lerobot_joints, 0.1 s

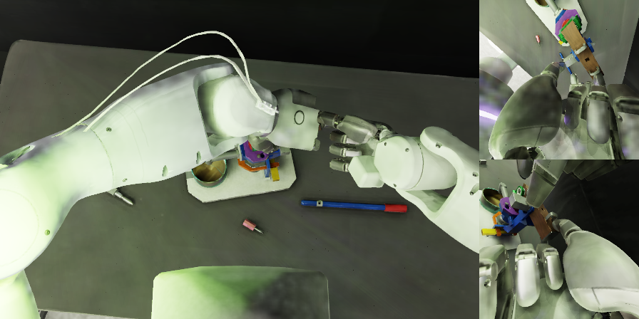R joints 91 -62 -10 105 24 -27 -29, 489 -131 228, 32 92 -22, -4 24 97, 25, tips -50 -74 198, -48 -108 198, -29 -73 101, -9 -77 96, 10 -85 87. L joints 126 -11 -41 83 -95 -3 29, 441 -78 251, 18 1 -98, 18 -98 2, 25, tips -44 79 195, -44 112 194, -23 80 98, -2 81 92, 15 86 84. Camera 175 2 1053, 28 0 -96, 0 -100 0
{"right_j1.pos": 90.8, "right_j2.pos": -62.4, "right_j3.pos": -9.5, "right_j4.pos": 105.0, "right_j5.pos": 24.5, "right_j6.pos": -26.9, "right_j7.pos": -28.7, "right_grip.pos": 27, "right_thumb_x.pos": -50.0, "right_thumb_y.pos": -73.9, "right_thumb_z.pos": 198.0, "right_index_x.pos": -48.1, "right_index_y.pos": -108.1, "right_index_z.pos": 197.7, "right_middle_x.pos": -29.1, "right_middle_y.pos": -73.5, "right_middle_z.pos": 100.6, "right_ring_x.pos": -9.0, "right_ring_y.pos": -76.7, "right_ring_z.pos": 96.0, "right_little_x.pos": 10.5, "right_little_y.pos": -84.7, "right_little_z.pos": 87.1, "left_j1.pos": 126.2, "left_j2.pos": -10.5, "left_j3.pos": -40.9, "left_j4.pos": 82.6, "left_j5.pos": -94.9, "left_j6.pos": -3.1, "left_j7.pos": 29.0, "left_grip.pos": 26, "left_thumb_x.pos": -44.3, "left_thumb_y.pos": 78.9, "left_thumb_z.pos": 195.0, "left_index_x.pos": -43.8, "left_index_y.pos": 111.6, "left_index_z.pos": 193.8, "left_middle_x.pos": -23.2, "left_middle_y.pos": 80.2, "left_middle_z.pos": 98.0, "left_ring_x.pos": -2.2, "left_ring_y.pos": 81.1, "left_ring_z.pos": 92.5, "left_little_x.pos": 14.9, "left_little_y.pos": 85.8, "left_little_z.pos": 84.0}

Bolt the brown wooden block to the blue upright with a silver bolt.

{"right_j1.pos": 96.7, "right_j2.pos": -61.5, "right_j3.pos": -15.3, "right_j4.pos": 105.9, "right_j5.pos": 25.5, "right_j6.pos": -28.8, "right_j7.pos": -27.9, "right_grip.pos": 0, "right_thumb_x.pos": -50.0, "right_thumb_y.pos": -73.7, "right_thumb_z.pos": 198.1, "right_index_x.pos": -48.0, "right_index_y.pos": -107.8, "right_index_z.pos": 197.6, "right_middle_x.pos": -29.1, "right_middle_y.pos": -73.3, "right_middle_z.pos": 100.8, "right_ring_x.pos": -9.0, "right_ring_y.pos": -76.8, "right_ring_z.pos": 96.0, "right_little_x.pos": 10.5, "right_little_y.pos": -84.7, "right_little_z.pos": 87.1, "left_j1.pos": 126.2, "left_j2.pos": -10.5, "left_j3.pos": -40.9, "left_j4.pos": 82.6, "left_j5.pos": -94.9, "left_j6.pos": -3.1, "left_j7.pos": 29.0, "left_grip.pos": 29, "left_thumb_x.pos": -43.9, "left_thumb_y.pos": 79.8, "left_thumb_z.pos": 194.6, "left_index_x.pos": -43.5, "left_index_y.pos": 110.8, "left_index_z.pos": 193.5, "left_middle_x.pos": -23.2, "left_middle_y.pos": 80.1, "left_middle_z.pos": 98.1, "left_ring_x.pos": -2.2, "left_ring_y.pos": 81.1, "left_ring_z.pos": 92.5, "left_little_x.pos": 14.9, "left_little_y.pos": 85.8, "left_little_z.pos": 84.0}
